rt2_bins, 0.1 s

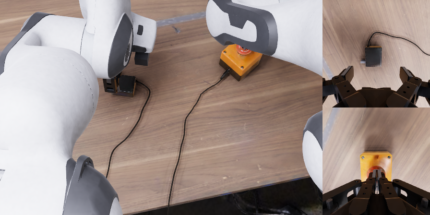R 606 -246 107, -1 0 -100, -85 -52 1, 1. L 594 61 112, 0 0 -100, -94 35 0, 85. Camera 114 67 1046, 37 -8 -93, -21 -98 0

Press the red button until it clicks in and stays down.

0 128 128 126 128 128 128 255 128 128 128 128 128 128 0
